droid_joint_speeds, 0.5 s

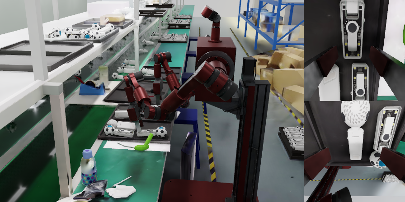R joints 127 -109 -66 -117 -50 139 -50, 329 -341 110, -5 0 -100, 1 -100 0, 92. L joints -126 -120 144 -64 -29 114 112, 397 -13 63, -26 1 -97, 0 100 1, 60. Camera 73 1705 861, 14 -93 -34, -99 -15 0

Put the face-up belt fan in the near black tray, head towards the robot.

[0.00, 0.00, 0.00, 0.00, 0.00, 0.00, 0.00, 0.00, -0.07, -0.04, -0.04, -0.04, -0.04, 0.12, -0.05, 0.00]
